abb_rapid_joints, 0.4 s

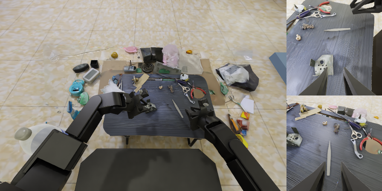R joints 15 22 13 -100 -16 5 23, 459 -195 83, 78 30 -55, 36 -93 1, 27. L joints 12 -14 -25 83 16 -53 -38, 470 9 90, 18 -74 -65, -97 -26 2, 27. Torso joints 263. Base. Camera 217 24 633, 50 0 -86, 0 -100 0
T_ROB_R: MoveAbsJ [14.6,22.2,13.5,-99.6,-16.0,4.6,22.8], vmax, fine, tool0;
T_ROB_R: g_MoveTo 27.1;
T_ROB_L: MoveAbsJ [11.6,-14.2,-25.1,82.7,16.5,-52.9,-37.8], vmax, fine, tool0;
T_ROB_L: g_MoveTo 27.3;
Set_torso [263.4];
Set_base [0.0,0.0,0.0];

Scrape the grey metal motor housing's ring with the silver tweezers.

T_ROB_R: MoveAbsJ [16.2,23.6,12.1,-103.2,-17.1,4.6,23.8], vmax, fine, tool0;
T_ROB_R: g_MoveTo 28.3;
T_ROB_L: MoveAbsJ [11.0,-16.2,-23.4,88.0,22.3,-53.3,-43.4], vmax, fine, tool0;
T_ROB_L: g_MoveTo 28.4;
Set_base [-0.2,0.0,0.0];
